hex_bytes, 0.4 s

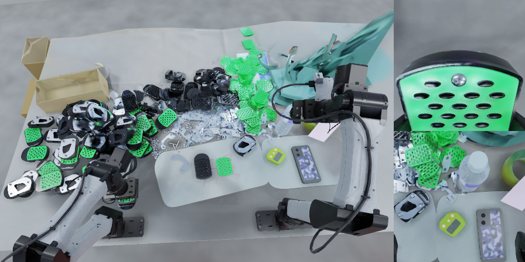R 344 615 395, -3 87 49, 100 1 4, 98. L -267 868 202, 1 100 -1, 99 -1 11, 65. Camera 924, -1 88 47, 100 1 0

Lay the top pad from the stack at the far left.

80080080080080080000080280489B7FB806815790
